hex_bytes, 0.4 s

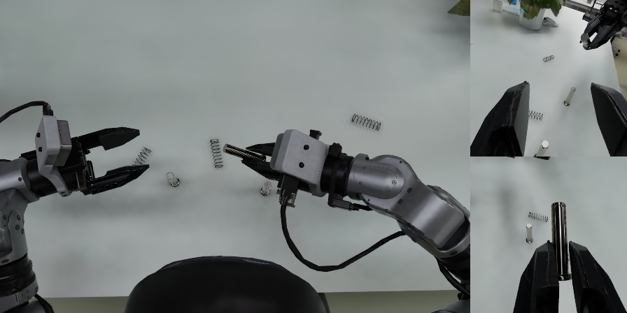R 22 534 135, -85 43 30, 28 -10 95, 12. L -131 534 143, 94 10 31, 33 -24 -91, 49. Camera 718, 0 97 24, 100 0 0

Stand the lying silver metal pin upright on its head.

82080A80B8248267DAFFF81C8448FD6738A284B65D
